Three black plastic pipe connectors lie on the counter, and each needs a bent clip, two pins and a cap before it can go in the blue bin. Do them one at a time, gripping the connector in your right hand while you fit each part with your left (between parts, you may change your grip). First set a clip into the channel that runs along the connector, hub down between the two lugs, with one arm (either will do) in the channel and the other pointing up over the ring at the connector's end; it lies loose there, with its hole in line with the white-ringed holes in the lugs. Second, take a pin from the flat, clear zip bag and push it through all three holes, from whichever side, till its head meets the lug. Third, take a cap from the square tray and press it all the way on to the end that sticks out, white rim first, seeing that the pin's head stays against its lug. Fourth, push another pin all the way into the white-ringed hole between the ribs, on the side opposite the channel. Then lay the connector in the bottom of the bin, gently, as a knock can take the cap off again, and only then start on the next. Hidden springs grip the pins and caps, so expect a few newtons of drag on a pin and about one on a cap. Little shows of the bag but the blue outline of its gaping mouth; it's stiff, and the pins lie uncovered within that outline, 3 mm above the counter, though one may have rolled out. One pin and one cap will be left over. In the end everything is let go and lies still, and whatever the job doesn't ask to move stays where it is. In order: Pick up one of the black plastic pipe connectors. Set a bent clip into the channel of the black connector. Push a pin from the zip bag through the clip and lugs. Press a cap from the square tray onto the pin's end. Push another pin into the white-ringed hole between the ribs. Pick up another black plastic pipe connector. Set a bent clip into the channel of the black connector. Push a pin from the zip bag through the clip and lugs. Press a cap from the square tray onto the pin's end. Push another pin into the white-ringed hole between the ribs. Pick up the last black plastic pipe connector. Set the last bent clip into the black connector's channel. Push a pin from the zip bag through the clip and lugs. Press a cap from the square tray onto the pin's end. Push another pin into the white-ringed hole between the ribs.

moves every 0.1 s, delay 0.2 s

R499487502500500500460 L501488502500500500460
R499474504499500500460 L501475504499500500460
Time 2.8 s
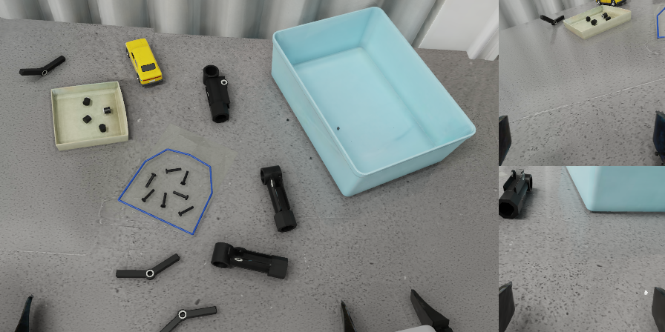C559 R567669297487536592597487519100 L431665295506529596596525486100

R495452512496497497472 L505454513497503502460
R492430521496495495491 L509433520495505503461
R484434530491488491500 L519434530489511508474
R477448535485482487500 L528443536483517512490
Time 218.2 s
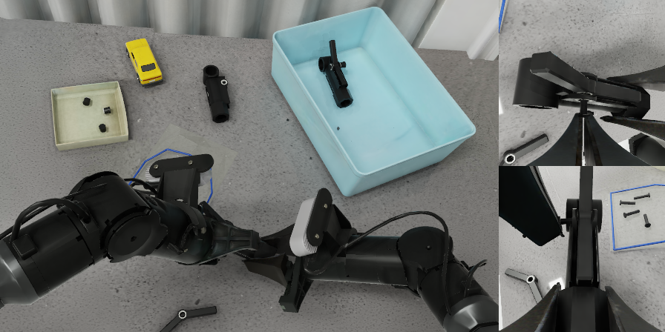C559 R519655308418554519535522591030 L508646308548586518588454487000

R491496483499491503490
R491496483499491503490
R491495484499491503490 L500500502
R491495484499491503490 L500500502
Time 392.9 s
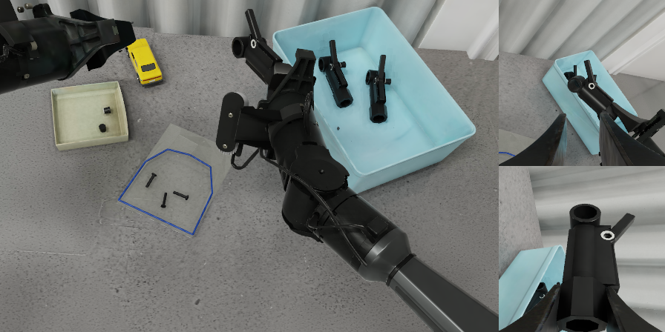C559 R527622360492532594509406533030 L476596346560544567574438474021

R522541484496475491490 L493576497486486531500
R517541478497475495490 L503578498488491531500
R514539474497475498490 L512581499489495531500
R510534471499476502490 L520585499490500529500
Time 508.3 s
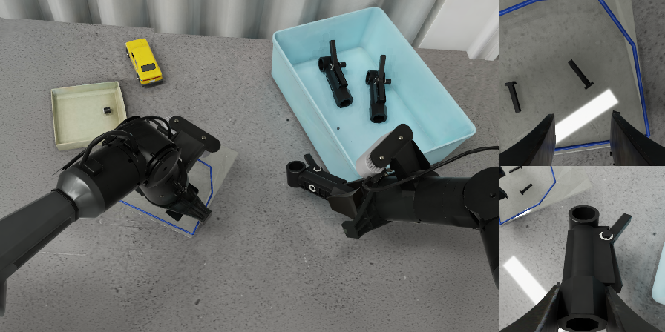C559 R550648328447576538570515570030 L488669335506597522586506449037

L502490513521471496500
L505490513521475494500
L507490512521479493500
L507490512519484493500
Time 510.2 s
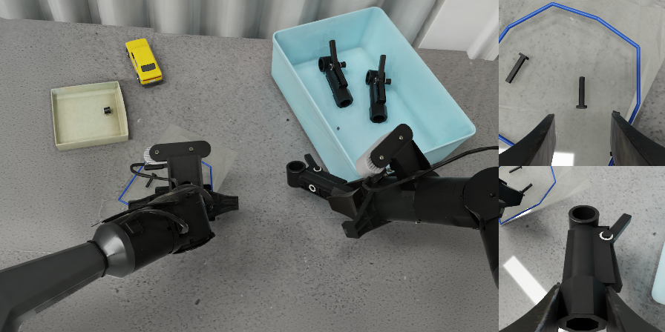C559 R550648328447576538570515570030 L493670336497586552599497511037

L499492507505503503500
L499494505504502502500
L500495504503501501500
L500495503503501501500
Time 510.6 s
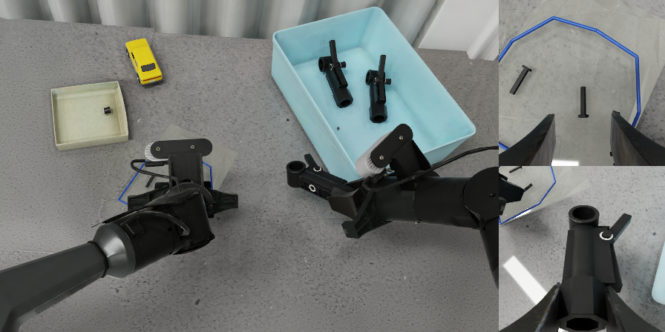C559 R550648328447576538570515570030 L493669338496584555600499509037

L500496503503501501500
L500496503502501501500
L499496503502501501500
L499496503502502502500
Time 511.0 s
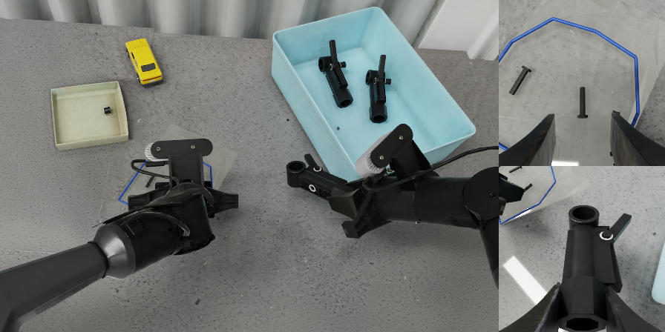C559 R550648328447576538570515570030 L493669338496583555600499509037

L499496503502502502500
L499496503502502502500
L499496503
L499496503
L499496503
L499497503
L499497502
L500498501
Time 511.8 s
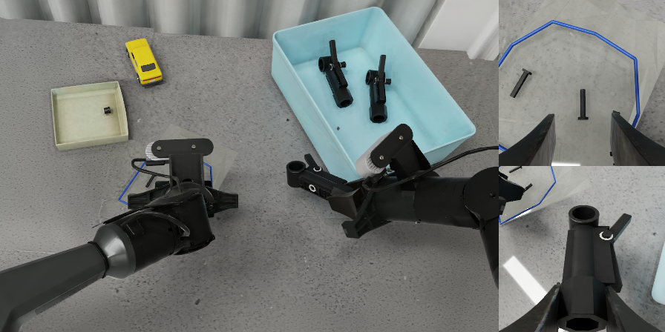C559 R550648328447576538570515570030 L493669338496583556600500508037

L500498501
L500504503501500500484
L499510506501500500484
L499516507501500500491
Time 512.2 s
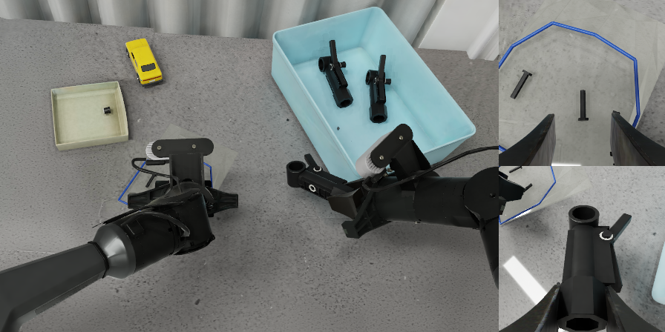C559 R550648328447576538570515570030 L493669338496583556600500508033

L498522508
L497522506
L496520505
L496514504
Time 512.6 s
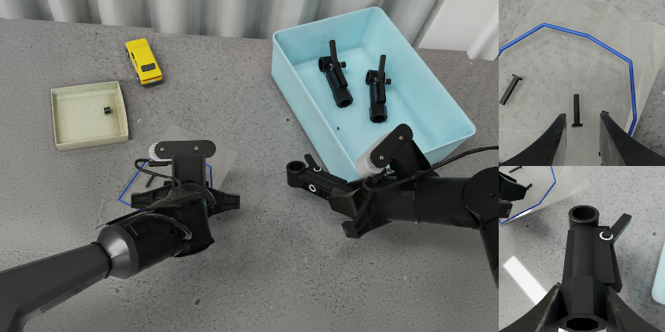C559 R550648328447576538570515570030 L494671340498582558600499506021

L496510503
L496508502
L496507501
L496507501
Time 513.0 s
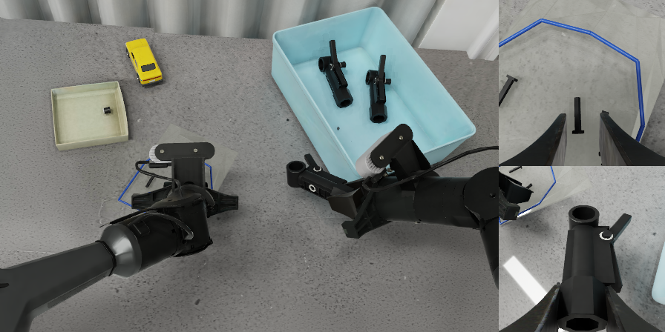C559 R550648328447576538570515570030 L494674341497582558600499506021

L497506501
L497505501
L497504501
L497504501
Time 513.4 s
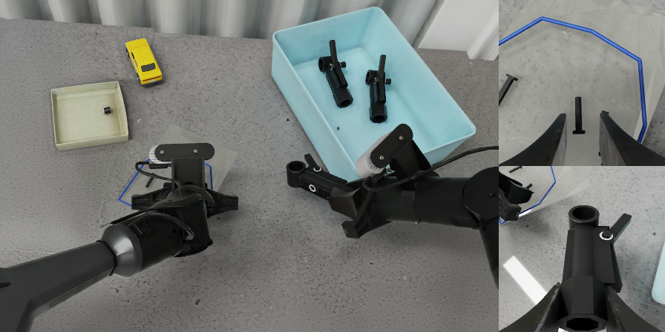C559 R550648328447576538570515570030 L494674341497582557600499506021

L497504501
L497504501
L497504500
L498504500
L499503500
L499502500
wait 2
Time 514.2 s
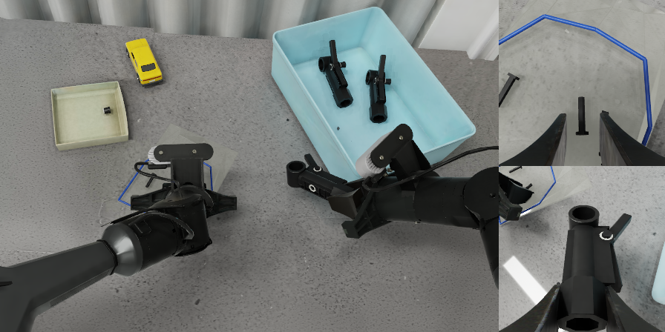C559 R550648328447576538570515570030 L493675341496582557600500507021

L499501500
L498502501
L498502501
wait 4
L500501499500499500479
L500501499500499500479
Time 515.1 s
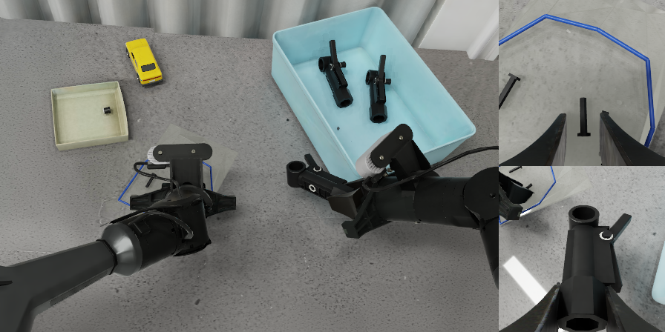C559 R550648328447576538570515570030 L493675341496582557600499507021

L500501500500499500492
L499501500500500501495
L499501500499500501495
L499501500499500501495
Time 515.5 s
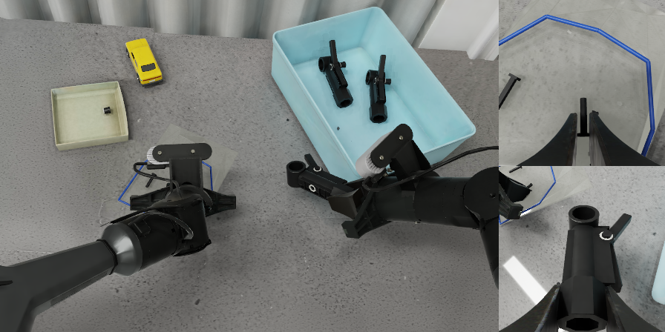C559 R550648328447576538570515570030 L493675341496582557600499508007

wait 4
L500489499
L501477499498500500495
L505470490492505498495
L508466481487509496495
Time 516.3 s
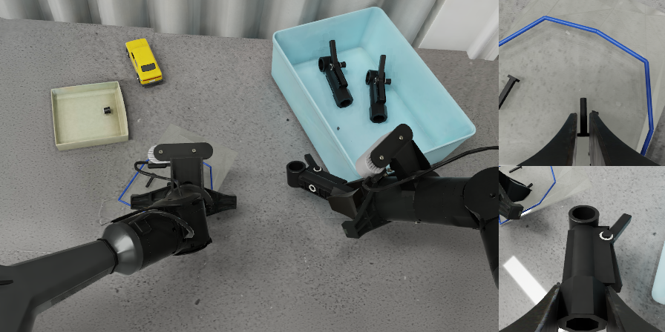C559 R550648328447576538570515570030 L493675341496582557600500507007

L517471470482516491495
L525477464479521488495
L534482462480525482495
L540482461482527478495
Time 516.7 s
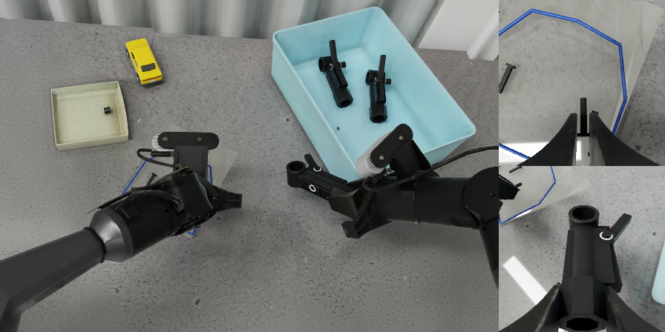C559 R550648328447576538570515570030 L496668335504590542600497497007

L545476465486527473495
L549469469489526469495
L551458476494523465495
L553450483498520462495
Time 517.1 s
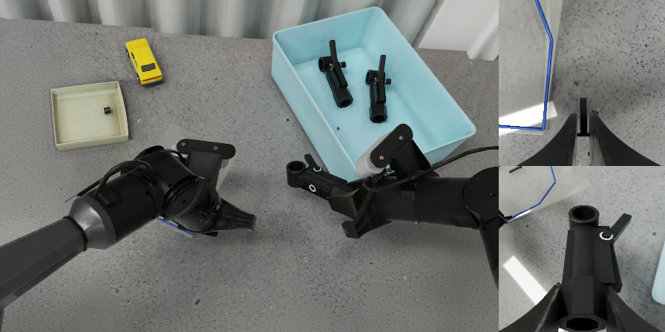C559 R550648328447576538570515570030 L506666324530594516593475472007

L552446495502515463495
L550446505503511465495
L545460515502505475495
L541476521500501483495
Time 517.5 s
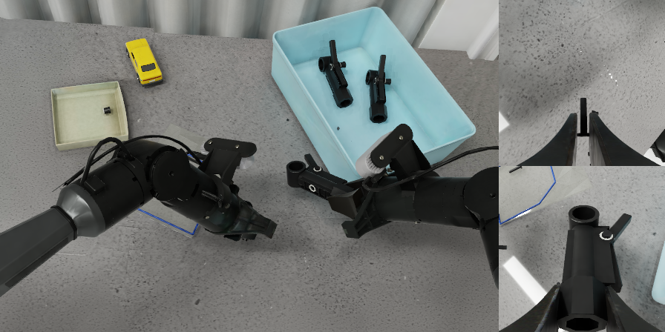C559 R550648328447576538570515570030 L520656319560580502571447454007

L533485520498498489495
L526487515497497491495
L518484506497497492495
L513481500497497492495
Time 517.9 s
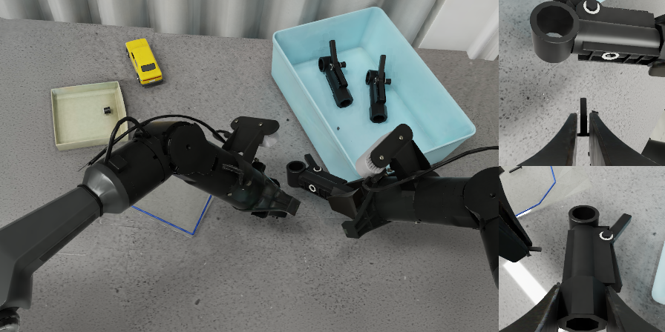C559 R550648328447576538570515570030 L530653327569573501563442448007

L510480497498498492495
L509480496498498492495
L509480496498498492495
L509480496498498492495
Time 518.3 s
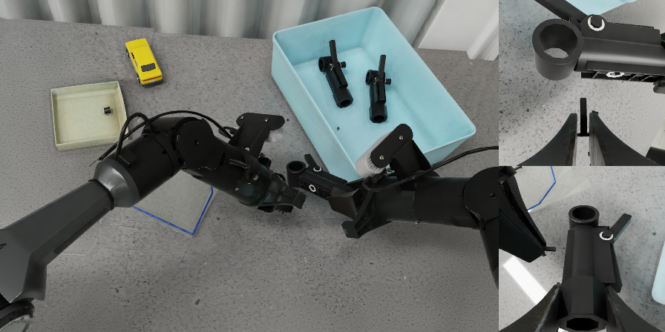C559 R550648328447576538570515570030 L531654328569572501563441449007

L509480496498498492495
L509480496498498492495
L509480496498498492495
L509480496498498492495
L509482496498498493495
L507484497499499494495
L505487498500499495495
L504489498500499496495
L503490498500499497495
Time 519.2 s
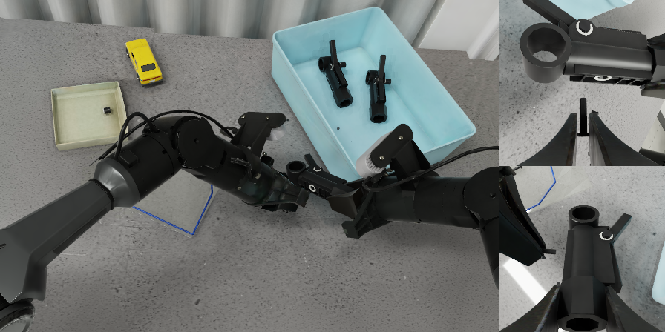C559 R550648328447576538570515570030 L533652328571570501561438451007

L503490499500499497495
L503490498
L503491498
L502491498
L502491498
L503491498
L503491498
L503491498
L503491498
L503491498
L502492499
L501494499
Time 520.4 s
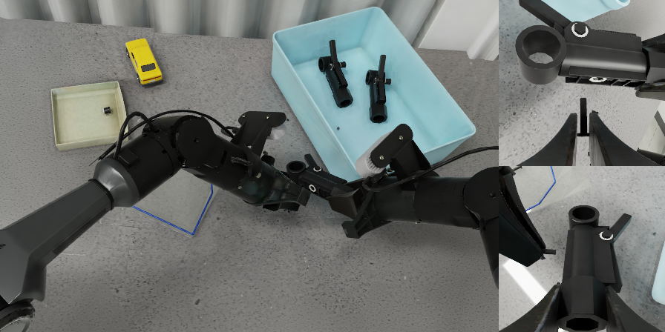C559 R550648328447576538570515570030 L533651328572569501561437451007

L501497500
hold
hold
hold
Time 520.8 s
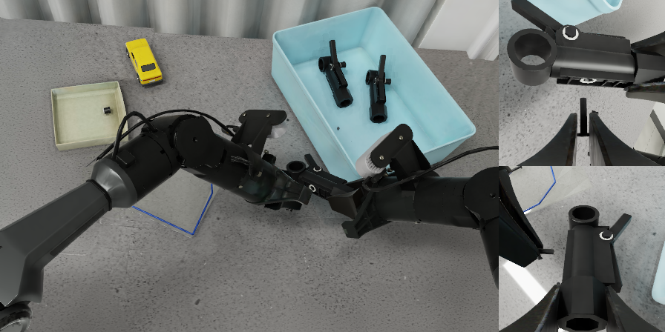C559 R550648328447576538570515570030 L534649327573568501560436451007

L502499502
L504499503
L505500503
L506503503
L505507503
L504509503
